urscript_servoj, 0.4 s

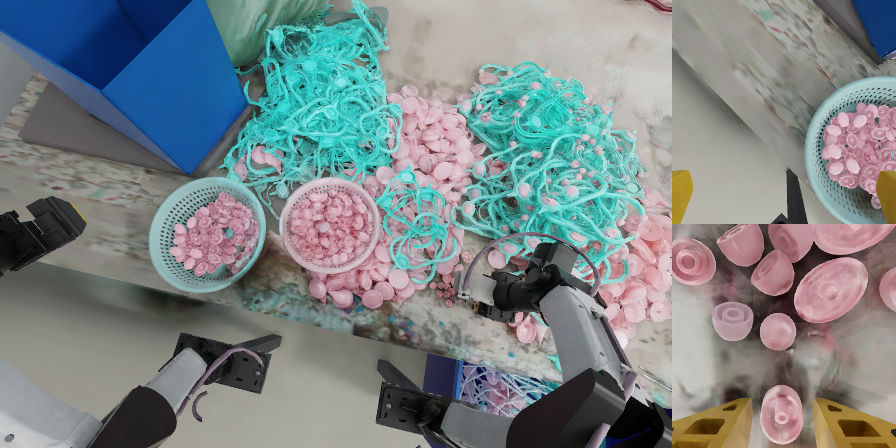R joints -22 101 56 -49 -7 -108, 263 -310 13, 0 14 -99, 100 -6 -1, 29. L joints 58 76 98 -85 6 10, 160 450 310, 33 32 -89, 72 -69 1, 94. Camera 151 3 752, 27 6 -96, 22 -98 0
servoj([-0.3773, 1.7541, 0.9773, -0.8476, -0.1168, -1.8886]) # right
rq_move(175) # right
servoj([1.0072, 1.3303, 1.7099, -1.4832, 0.1113, 0.1786]) # left
rq_move(0) # left

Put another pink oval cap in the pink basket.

servoj([-0.3799, 1.7670, 0.9744, -0.8322, -0.1180, -1.9090]) # right
rq_move(228) # right
